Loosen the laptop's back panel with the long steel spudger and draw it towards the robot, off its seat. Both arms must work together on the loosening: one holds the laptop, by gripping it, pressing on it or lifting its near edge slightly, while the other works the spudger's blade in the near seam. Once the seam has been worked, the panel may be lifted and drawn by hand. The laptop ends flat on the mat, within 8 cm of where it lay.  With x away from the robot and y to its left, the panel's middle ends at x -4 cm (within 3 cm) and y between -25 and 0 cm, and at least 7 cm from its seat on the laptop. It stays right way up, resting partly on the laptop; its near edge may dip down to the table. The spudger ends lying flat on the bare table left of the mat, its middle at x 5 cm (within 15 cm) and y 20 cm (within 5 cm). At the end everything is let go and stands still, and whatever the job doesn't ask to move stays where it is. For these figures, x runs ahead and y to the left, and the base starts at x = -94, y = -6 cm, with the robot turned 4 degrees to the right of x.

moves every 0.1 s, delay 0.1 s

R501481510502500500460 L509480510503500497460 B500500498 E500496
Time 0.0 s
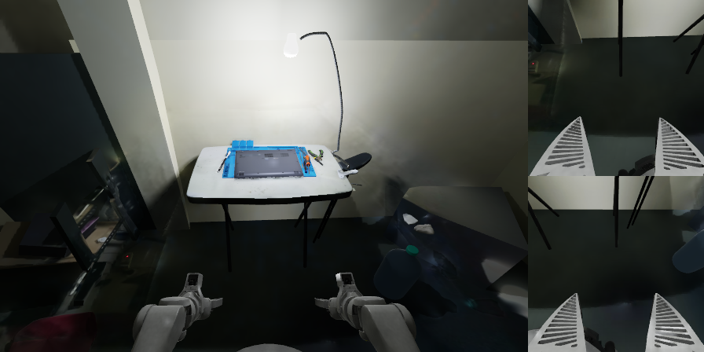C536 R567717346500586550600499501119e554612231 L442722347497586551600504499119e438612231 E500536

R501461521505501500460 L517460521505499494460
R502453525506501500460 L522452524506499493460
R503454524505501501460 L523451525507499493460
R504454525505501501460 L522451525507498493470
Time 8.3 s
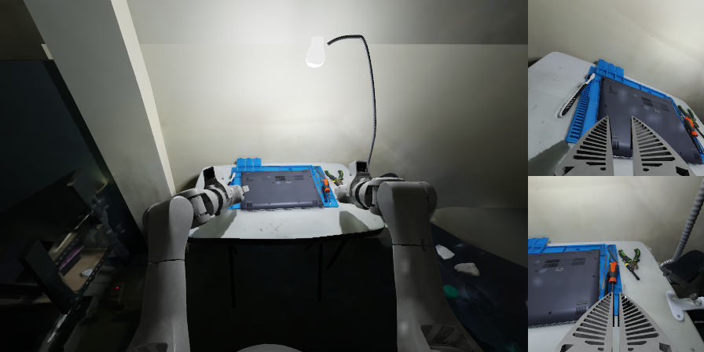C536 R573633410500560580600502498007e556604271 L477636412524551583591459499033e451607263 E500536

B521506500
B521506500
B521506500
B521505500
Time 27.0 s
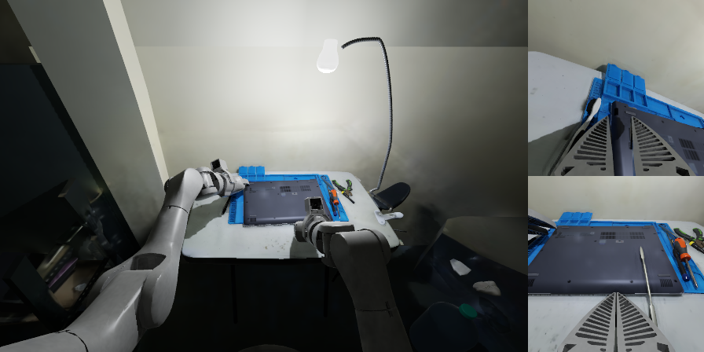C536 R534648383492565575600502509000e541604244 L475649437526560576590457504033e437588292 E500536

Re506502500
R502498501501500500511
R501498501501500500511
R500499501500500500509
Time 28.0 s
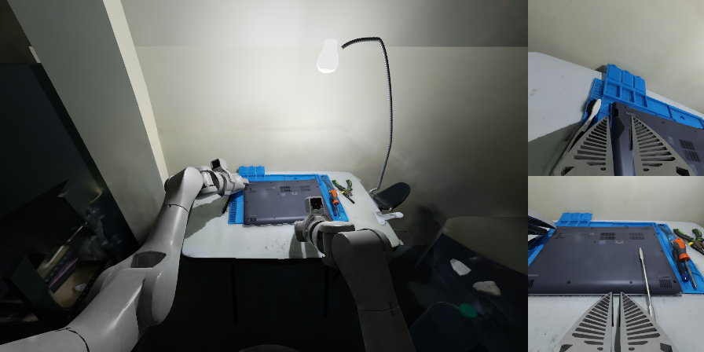C536 R534646383492564577600502508011e543605242 L475649437526560576590457504033e437587292 E500536

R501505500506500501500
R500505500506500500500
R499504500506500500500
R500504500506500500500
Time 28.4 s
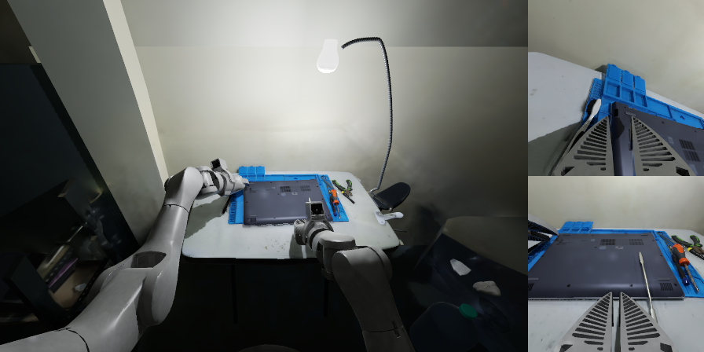C536 R534648384492556582600502508011e546605236 L475649437526560576590457504033e437587292 E500536

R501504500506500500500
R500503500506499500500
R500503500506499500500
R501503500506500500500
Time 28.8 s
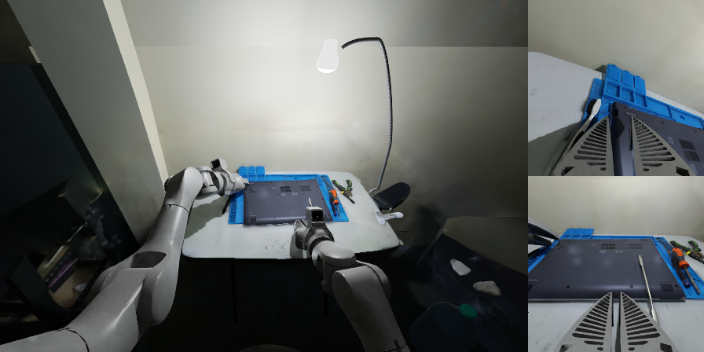C536 R534648385491549587600502509011e548605230 L475649437526560576590457504033e437587292 E500536

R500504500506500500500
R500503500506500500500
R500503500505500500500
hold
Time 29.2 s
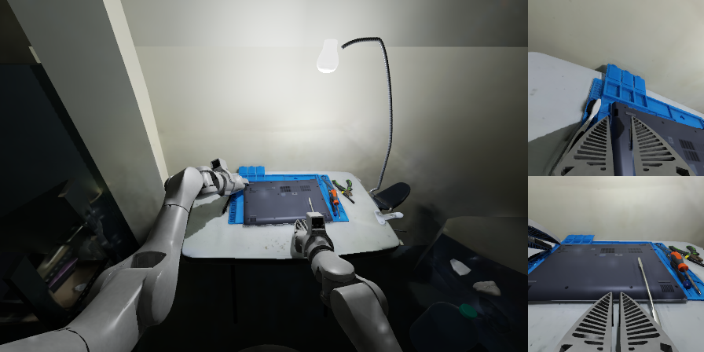C536 R534649385492542590600502508011e549605227 L475649437526560576590457504033e437587292 E500536

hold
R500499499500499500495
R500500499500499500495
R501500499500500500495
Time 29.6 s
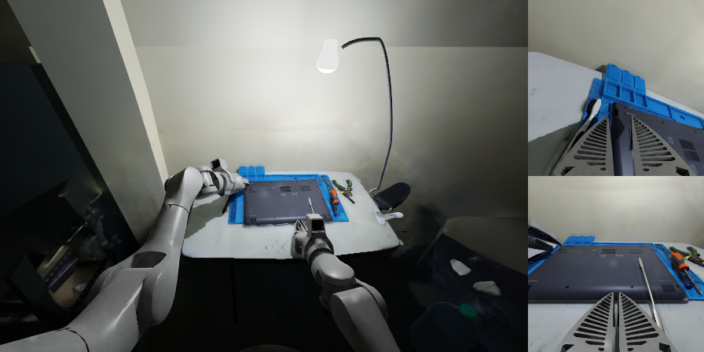C536 R533649385491541591600502509000e550605226 L475649437526560576590457504033e437587292 E500536

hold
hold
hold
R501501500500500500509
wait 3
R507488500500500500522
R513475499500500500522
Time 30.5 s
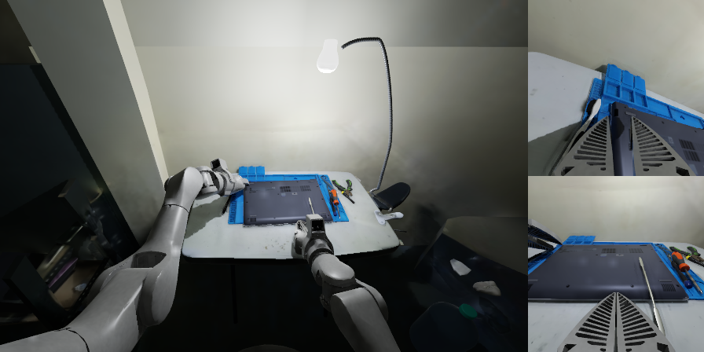C536 R535648385491541591600502509010e550605226 L475649437526560576590457504033e437587292 E500536

R514483499501500500512
R514496499
R514500500
R512498501
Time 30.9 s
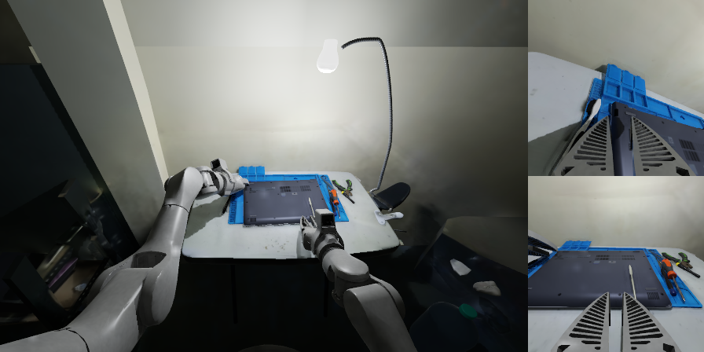C536 R541643385491541591600502509021e553606225 L475649437526560576590457504033e437587292 E500536

R511499501
R510500500501499500500
R509500500
R507501501
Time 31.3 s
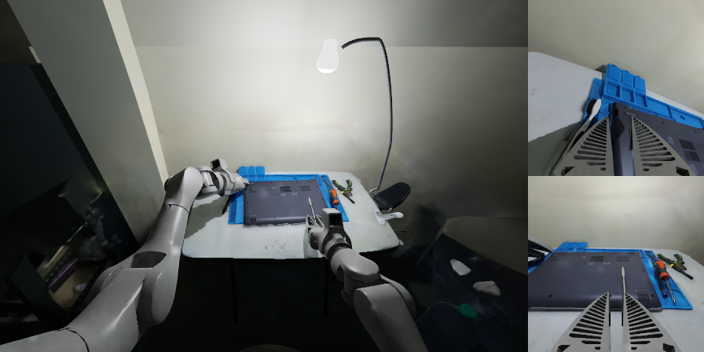C536 R545643385491540591600501510021e555606225 L475649437526560576590457504033e437587292 E500536

R506503501
R506503501
R506502501
R505502501
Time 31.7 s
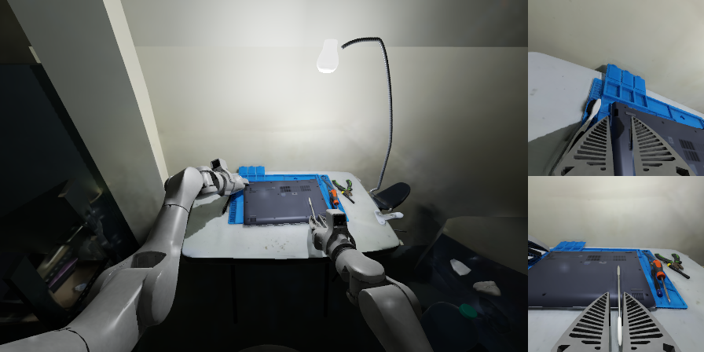C536 R548644386491540591600501510021e556606225 L475649437526560576590457504033e437587292 E500536

R503502501
R501503500
R500503501
R500504501
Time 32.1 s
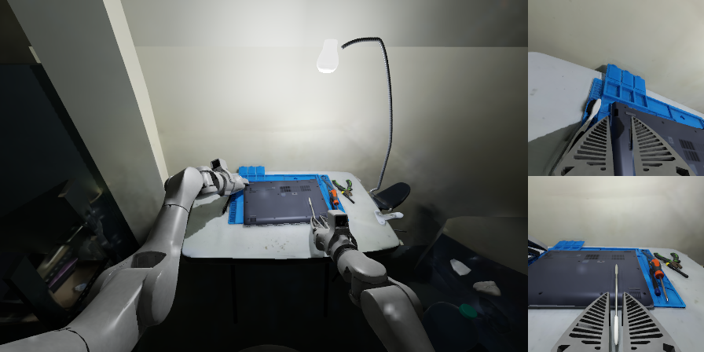C536 R548645386491540591600501510021e557606226 L475649437526560576590457504033e437587292 E500536

R500503501
R500502501
R500502501
hold
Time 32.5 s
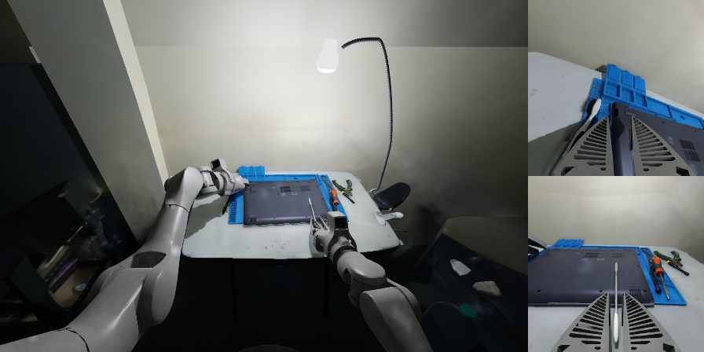C536 R549647386491540591600501510021e557606226 L475649437526560576590457504033e437587292 E500536

R500501501
R500501501
R500501501
R500501502
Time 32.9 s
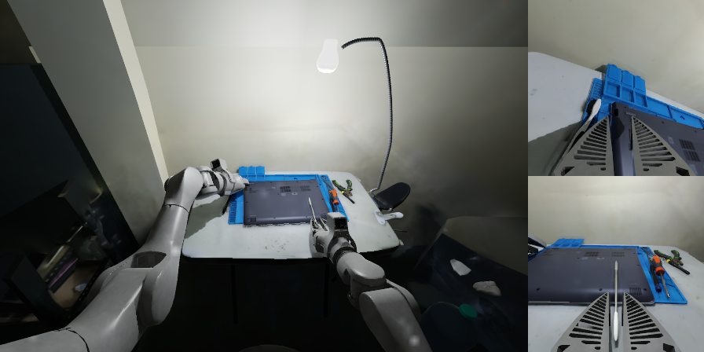C536 R549648386491540591600501510021e557606226 L475649437526560576590457504033e437587292 E500536

R500501502
R500501502
R500500502
R500500502
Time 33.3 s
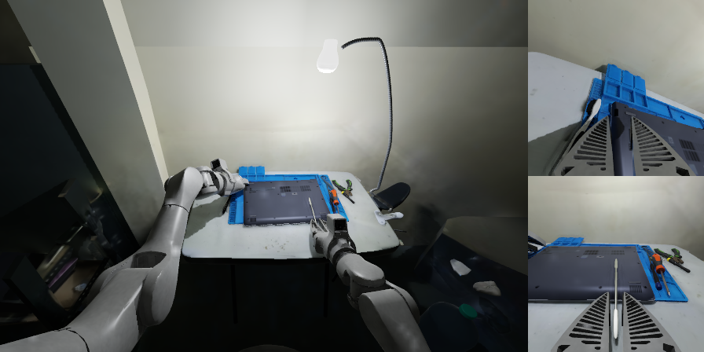C536 R549649386491540591600501510021e557606226 L475649437526560576590457504033e437587292 E500536

R500500502
R500500502
R500499502
R500498502
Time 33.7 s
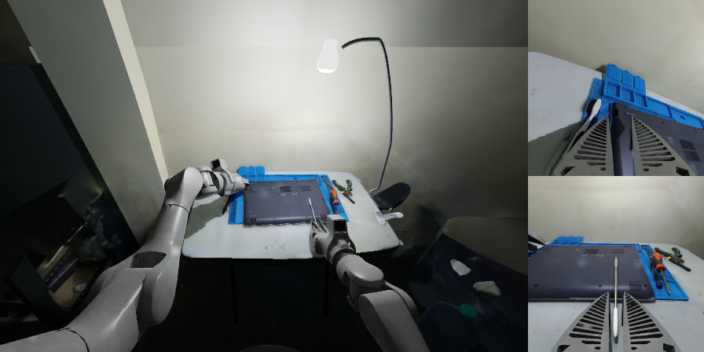C536 R549650386491540591600501510021e557606226 L475649437526560576590457504033e437587292 E500536

R500497502
R500497502
R500498502
R500498502
R500498501
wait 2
R500499501501500500495
R500498501501500500495
R500500501500500500495
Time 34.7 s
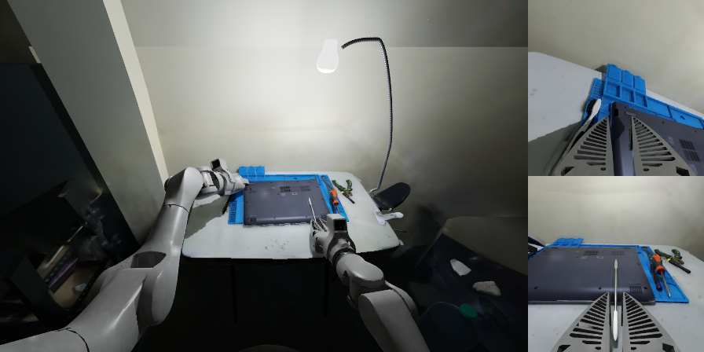C536 R549649387490539592600501510016e557606226 L475649437526560576590457504033e437587292 E500536

R499500500500499500495
R499500500500499500495
R501501500500500500495
R501501500500500500495
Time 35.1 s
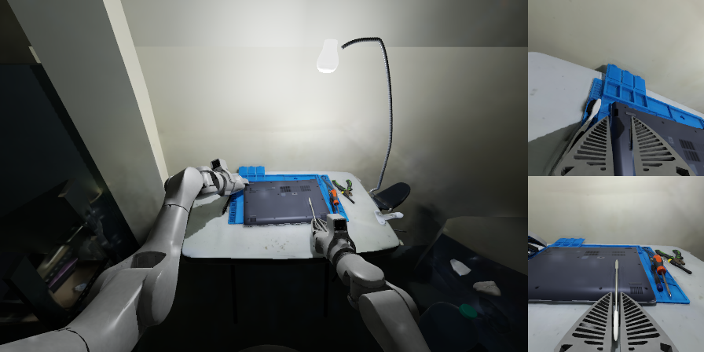C536 R548649387490539591599501511007e557606226 L475649437526560576590457504033e437587292 E500536

R500500500500500500495
R500500500500500500495
hold
R497499495500501500500
R494498490499501500509
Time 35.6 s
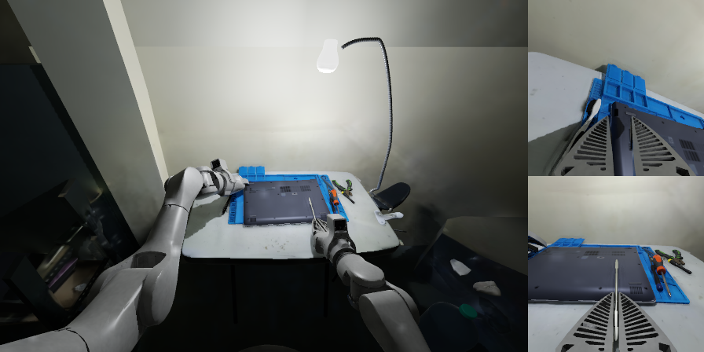C536 R549648386490539592599501510005e557606225 L475649437526560576590457504033e437587292 E500536

R491499488
R492502487
R491504486
R491504485499501500500
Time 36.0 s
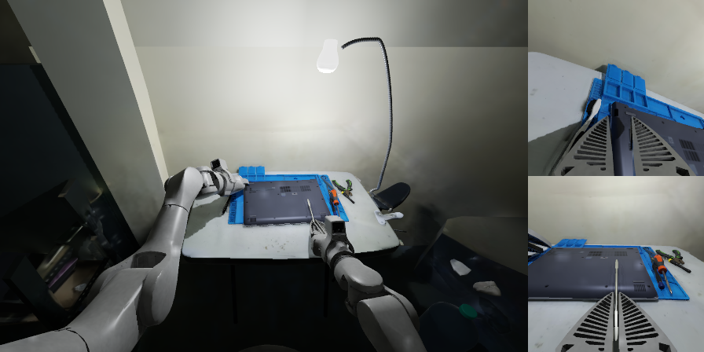C536 R545648382490540591600501510005e556605221 L475649437526560576590457504033e437587292 E500536

R491503487
R491502487
R491501487499500500500
R491502487
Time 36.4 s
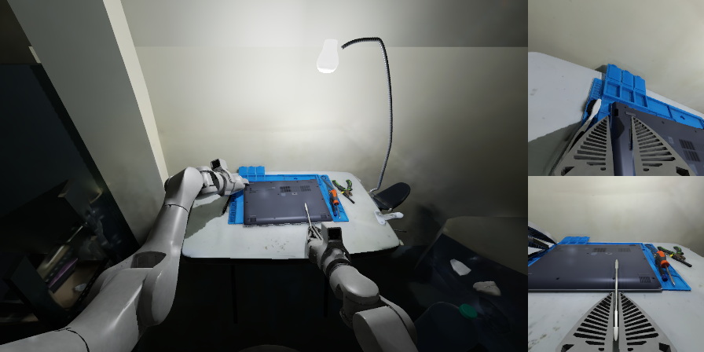C536 R542648377491540591600502509005e554604217 L475649437526560576590457504033e437587292 E500536

R491503486
R495503490
R495502491
R492501489499500500500
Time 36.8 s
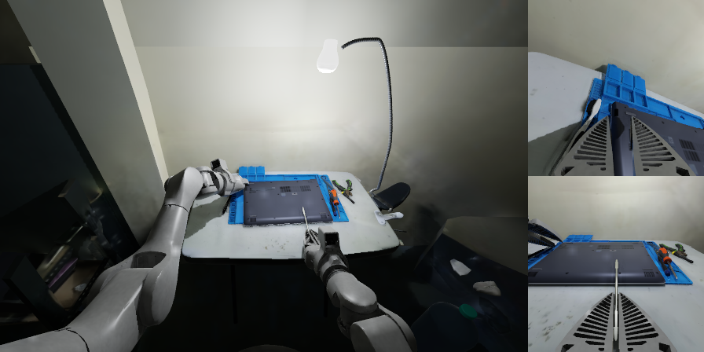C536 R540649373491541591600502509005e554603213 L475649437526560576590457504033e437587292 E500536

R490502487
R492503487
R493504488
R494503490499501500500
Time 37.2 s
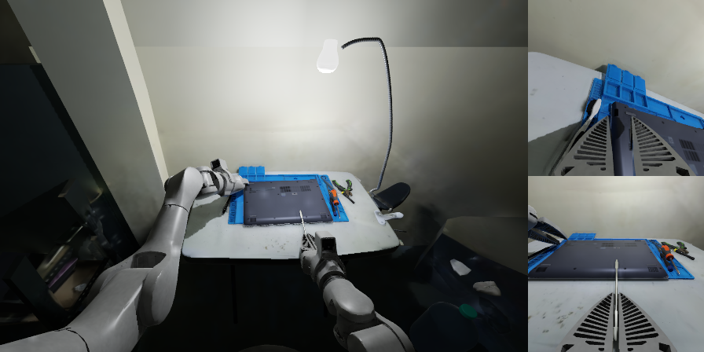C536 R536650369491542590600502509005e553601210 L475649437526560576590457504033e437587292 E500536

R496504493
R497505495
R498503496
R498502498
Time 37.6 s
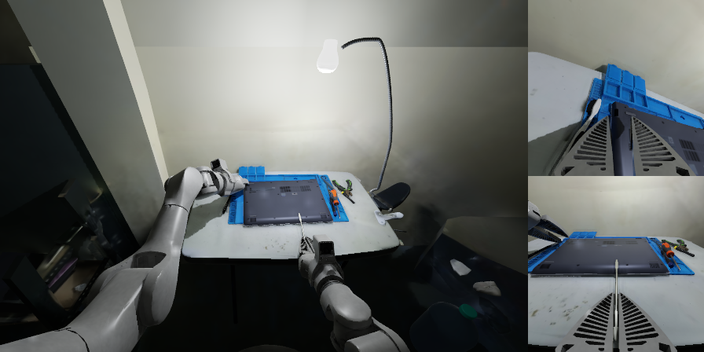C536 R535651367491542590600502509005e552601209 L475649437526560575590457504033e437587292 E500536

R499501499500500499514
R499500499500500499512
R499500499500500500506
hold
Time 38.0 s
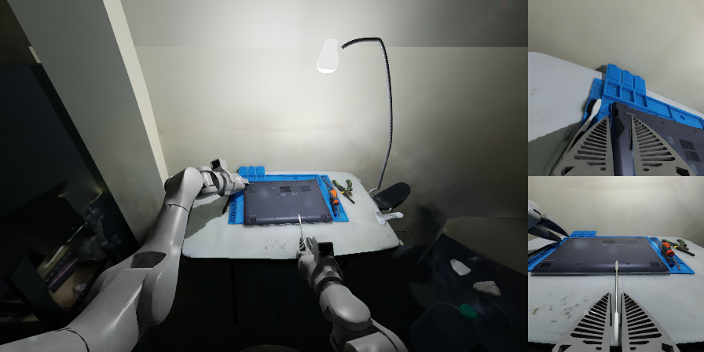C536 R535651367491542590600502509016e552601209 L475649437526560575590457504033e437587292 E500536

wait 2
R499500505
R499499511
R498498516
R499500511
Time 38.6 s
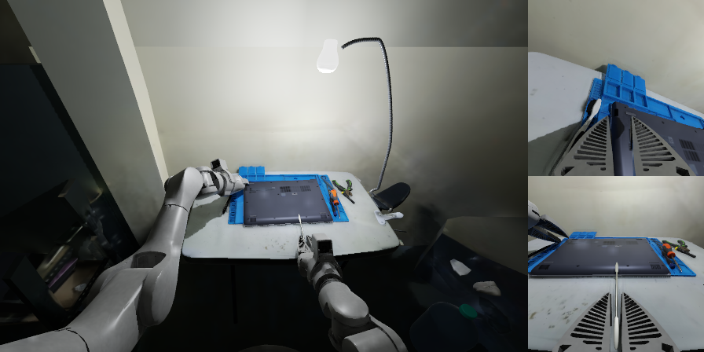C536 R535650370492542590600501509016e552601211 L475649437526560575590457504033e437587292 E500536

R499500511
R499500512
R499499513
R500500512
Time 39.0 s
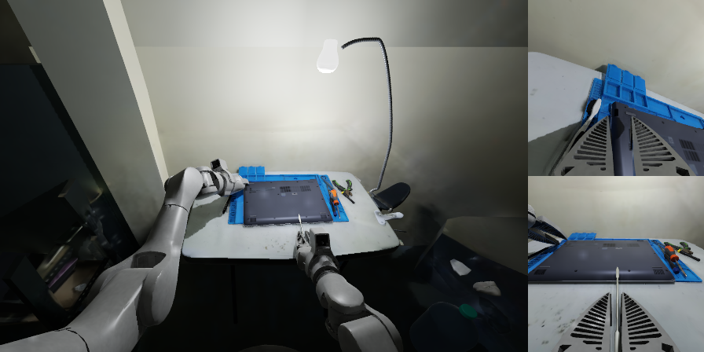C536 R534650374491542590600502509016e551603215 L475649437526560575590457504033e437587292 E500536

R500500511
R500500510
R500500509
R500501508
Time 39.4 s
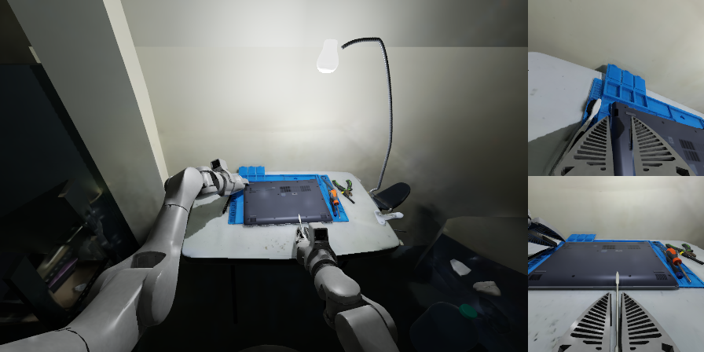C536 R534650378491542590600502509016e550604219 L475649437526560575590457504033e437587292 E500536

R500501508
R500501507
R500500505
R500501505
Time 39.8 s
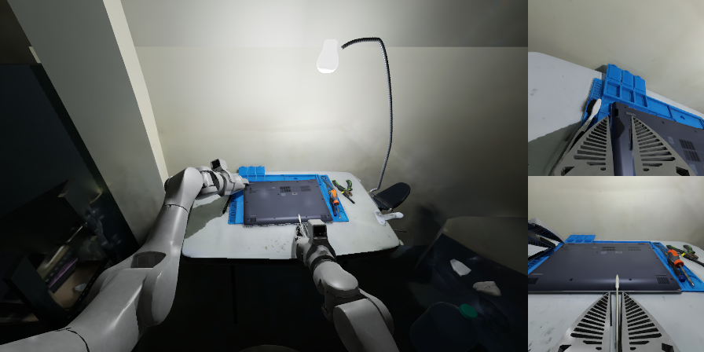C536 R534649380491542590600502509016e550604221 L475649437526560575590457504033e437587292 E500536

R500501505
R500501505
R500501504
R500501504
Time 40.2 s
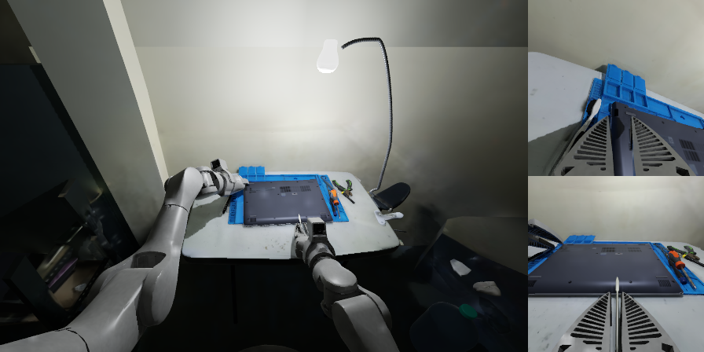C536 R534649382492542591600502509016e549605223 L475649437526560575590457504033e437587292 E500536

R500501504
R500501503
R500501503
R500501503
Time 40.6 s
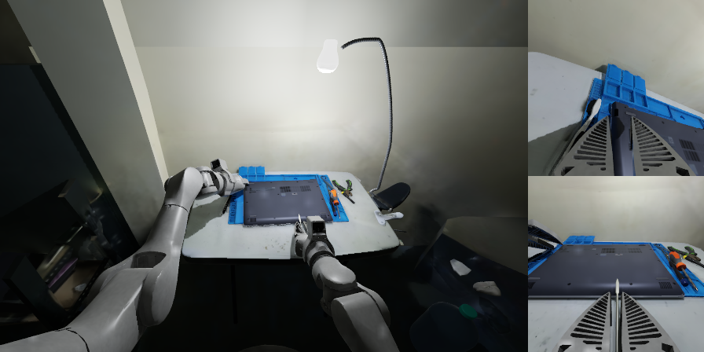C536 R534649383492542591600502509016e549605224 L475649437526560575590457504033e437587292 E500536

R500501503
R500502503
R500502503
R500501503
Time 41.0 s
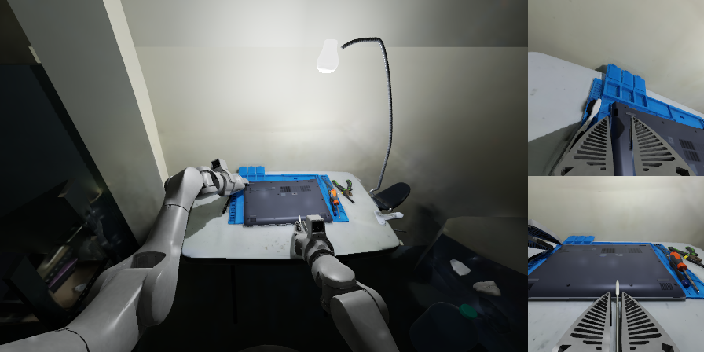C536 R534649384492542590600501509016e549605225 L475649437526560575590457504033e437587292 E500536

R500501503
R500501503
R500501503
R500501502
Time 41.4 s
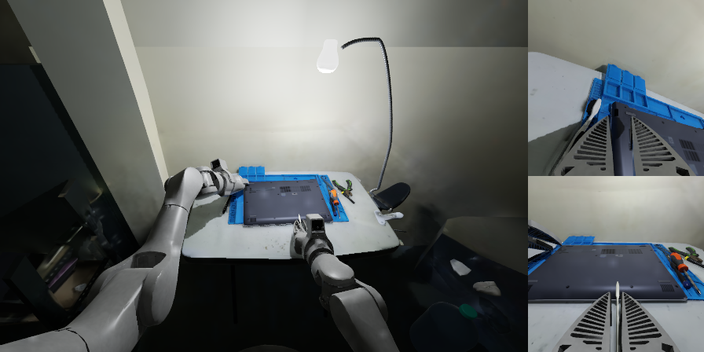C536 R534649385492542591600502509016e549605226 L475649437526560575590457504033e437587292 E500536

hold
hold
R501502501500500500495
R500501501500500500495
R500499501501500500495
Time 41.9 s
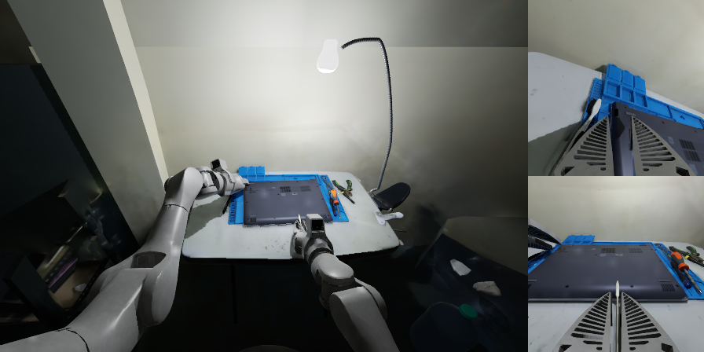C536 R534650385492542590600502509011e549605226 L475649437526560575590457504033e437587292 E500536

R500498501501500500495
R500499500500500500495
R500499500500500500495
hold
